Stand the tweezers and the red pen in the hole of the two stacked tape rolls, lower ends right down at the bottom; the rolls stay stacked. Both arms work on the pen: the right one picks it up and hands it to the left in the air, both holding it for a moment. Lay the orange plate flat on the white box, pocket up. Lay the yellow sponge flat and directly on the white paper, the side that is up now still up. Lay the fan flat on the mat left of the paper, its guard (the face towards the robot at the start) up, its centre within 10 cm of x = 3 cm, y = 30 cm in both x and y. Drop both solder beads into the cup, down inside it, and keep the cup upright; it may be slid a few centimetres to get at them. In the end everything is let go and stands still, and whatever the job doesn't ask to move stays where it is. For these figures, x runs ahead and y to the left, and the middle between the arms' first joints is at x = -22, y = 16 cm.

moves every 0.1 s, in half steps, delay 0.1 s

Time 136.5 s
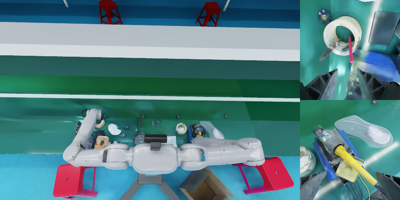C563 R611813318540584537580487442071e627697270 L381824360467593517508521402030e395743276

R482522491510520501500
R488518493506514502500
R490516497506512502500
R496514498506512500500
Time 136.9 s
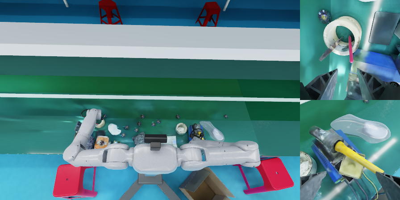C563 R609816317545581538573491432071e630707270 L381824360467593517508521402030e395743276

R492516496506512500500
R494514496506512500500
R494514496504510502500
R496512498504508500500
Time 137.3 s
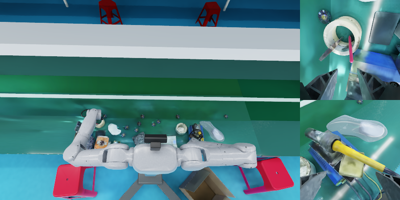C563 R608818317548580537567494426071e630714269 L381824360467593517508521402030e395743276

R496508498504506500500
R494510498504508502500
R498510498504508500500
R498510498504508500500
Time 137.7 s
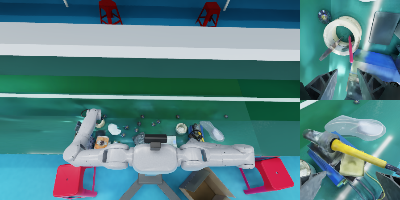C563 R608819317550578537563496422071e630719268 L381824360467593517508521402030e395743276

R496512496504510500500
R496512496504510500500
R494512496504510500500
R496512496504510500500
